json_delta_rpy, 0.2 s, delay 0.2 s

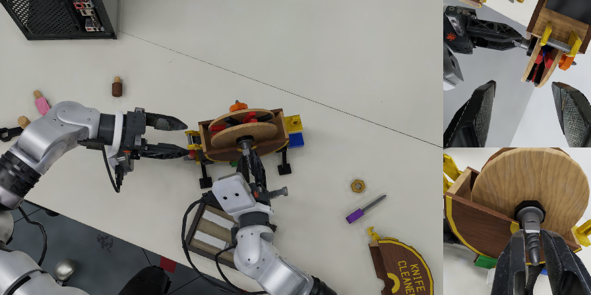R 343 8 139, 89 41 -22, 46 -74 49, 12. L 321 119 182, 33 -90 -30, 83 43 -36, 49. Camera 105 -38 942, 28 11 -95, 37 -93 0

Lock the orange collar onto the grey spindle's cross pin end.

{"right": {"grip": 0.00}, "left": {"grip": 0.60}}
